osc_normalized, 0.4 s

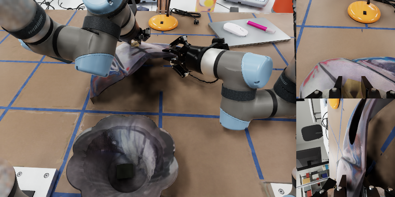R 507 -14 87, 67 66 -34, -33 -15 -93, 22. L 552 98 107, 68 -11 -73, -6 -99 9, 30. Camera -68 11 481, 68 5 -73, 6 -100 -1

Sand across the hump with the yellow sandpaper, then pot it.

[0.005, 0.006, 0.012, 0.004, -0.009, 0.001, 0.99, 0.023, -0.029, -0.003, 0.054, 0.050, 0.018, 0.98]
